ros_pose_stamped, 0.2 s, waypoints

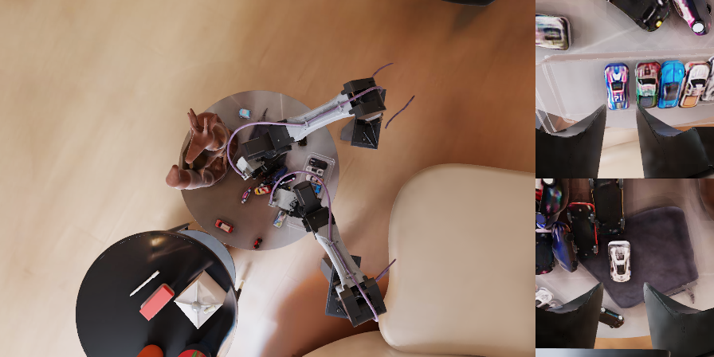R 328 -118 74, 19 20 -96, 76 -65 2, 47. L 171 47 50, 24 -14 -96, -17 -98 10, 33. Camera 300 26 1290, 2 -4 -100, -99 -16 -1
right_pose: {position: {x: 0.3285, y: -0.1178, z: 0.0744}, orientation: {x: -0.898, y: -0.417, z: -0.131, w: 0.051}}
right_gripper: {position: 0.0467}
left_pose: {position: {x: 0.1710, y: 0.0474, z: 0.0503}, orientation: {x: 0.987, y: -0.078, z: 0.126, w: 0.059}}
left_gripper: {position: 0.0335}

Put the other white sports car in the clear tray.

right_gripper: {position: 0.0464}
left_pose: {position: {x: 0.1783, y: 0.0544, z: 0.0964}, orientation: {x: 0.983, y: -0.079, z: 0.144, w: 0.082}}
left_gripper: {position: 0.0332}
